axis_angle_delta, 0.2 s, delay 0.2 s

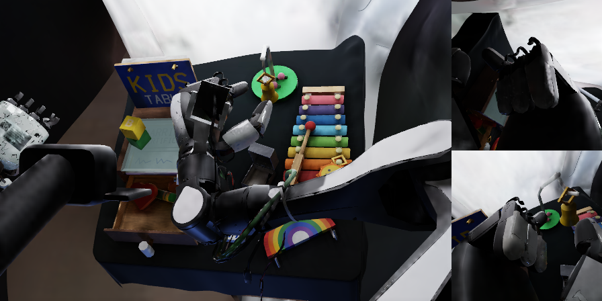R 467 -44 168, 68 -69 -26, -71 -70 0, 43, tips 12 101 76, 12 34 81, 17 73 10, 36 72 1, 51 71 -11. L 412 369 142, 38 -2 -92, 80 -48 35, 17, tips 39 -92 72, 37 -48 74, 22 -73 14, 35 -72 0, 48 -70 -14. Camera -5 -194 724, 53 26 -80, 14 -97 -22

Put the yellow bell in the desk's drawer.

right position: 2.3 -2.2 -0.1; rotation: -0.02 -0.95 0.32 1.0; gripper: 3.2; thumb: 0.0 0.0 0.0; index: 0.0 0.0 0.0
left position: 0.0 0.0 0.0; rotation: -0.77 -0.55 0.33 0.1; gripper: 2.2; thumb: 0.0 0.1 0.0; index: 0.0 0.0 0.0
